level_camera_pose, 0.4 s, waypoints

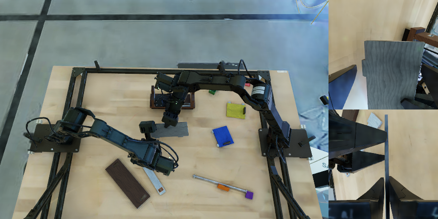R 10 925 355, -33 78 -54, 16 61 78, 4. L -41 950 326, 17 62 76, -16 -75 65, 79. Camera 1023, 0 91 42, 100 0 0
R502731339467578446516561578004 L490738332517562576484425565079

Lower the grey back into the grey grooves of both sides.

R504728341467578446516561578000 L489733326518562576482426565080
